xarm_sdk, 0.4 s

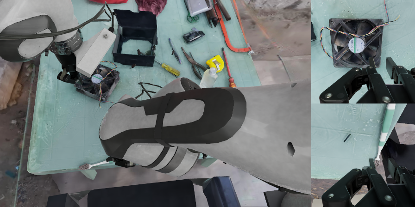R 230 83 67, -11 55 -83, -99 -17 1, 31. L 468 160 104, 1 0 -100, -87 50 -1, 28. Camera 80 14 704, 42 -11 -90, -12 -99 7
right.set_servo_cartesian([229.6, 82.9, 67.2, 179.3, 34.4, -80.5])
right.set_gripper_position(300)
left.set_servo_cartesian([467.6, 160.5, 104.3, -179.5, 0.3, -119.9])
left.set_gripper_position(270)

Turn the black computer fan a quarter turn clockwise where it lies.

right.set_servo_cartesian([223.4, 80.6, 29.8, 177.9, 33.7, -81.5])
right.set_gripper_position(304)
left.set_servo_cartesian([454.3, 156.6, 64.7, -179.8, 0.0, -119.9])
left.set_gripper_position(272)
